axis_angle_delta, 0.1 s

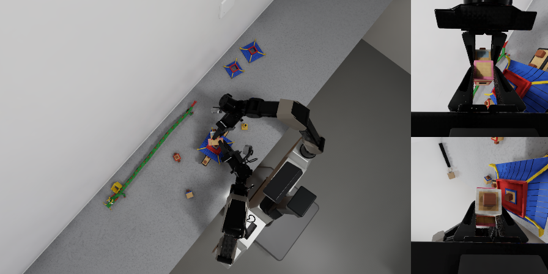R 385 -28 201, 3 87 -48, -21 -47 -86, 31. L 347 -28 209, 95 -29 -8, -22 -47 -85, 31. Camera 294 142 1303, 11 -12 -99, -75 -67 0

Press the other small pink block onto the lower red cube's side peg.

right position: -0.1 0.0 -0.1; rotation: 0.00 -0.89 -0.45 0.5; gripper: 2.1
left position: 0.0 -0.1 0.0; rotation: 0.85 0.52 -0.10 0.2; gripper: 4.6
